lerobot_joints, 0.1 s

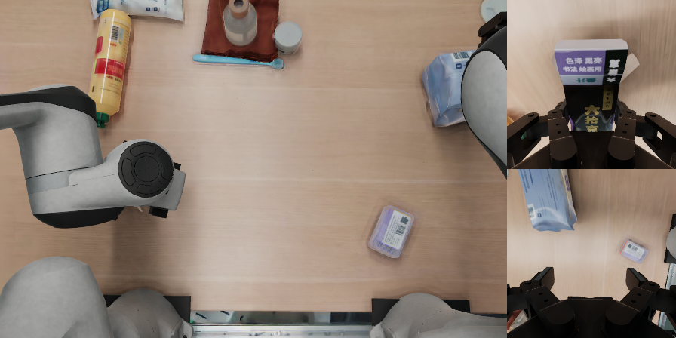R joints 0 -40 0 -153 1 113 44, 335 -244 308, 0 1 -100, -100 -2 0, 85. L joints -72 -19 86 -172 96 139 -19, 264 309 36, 10 40 -91, -97 23 -1, 48. Camera 121 37 900, 19 2 -98, 1 -100 -1
{"right_j1.pos": 0.2, "right_j2.pos": -39.6, "right_j3.pos": 0.2, "right_j4.pos": -153.0, "right_j5.pos": 0.9, "right_j6.pos": 113.2, "right_j7.pos": 44.0, "right_grip.pos": 100, "left_j1.pos": -72.4, "left_j2.pos": -19.3, "left_j3.pos": 86.2, "left_j4.pos": -171.9, "left_j5.pos": 95.6, "left_j6.pos": 139.5, "left_j7.pos": -18.8, "left_grip.pos": 57}

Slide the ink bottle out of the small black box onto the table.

{"right_j1.pos": 0.2, "right_j2.pos": -39.6, "right_j3.pos": 0.2, "right_j4.pos": -153.0, "right_j5.pos": 0.9, "right_j6.pos": 113.2, "right_j7.pos": 44.0, "right_grip.pos": 100, "left_j1.pos": -69.5, "left_j2.pos": -20.2, "left_j3.pos": 83.8, "left_j4.pos": -172.3, "left_j5.pos": 94.8, "left_j6.pos": 138.8, "left_j7.pos": -17.4, "left_grip.pos": 56}
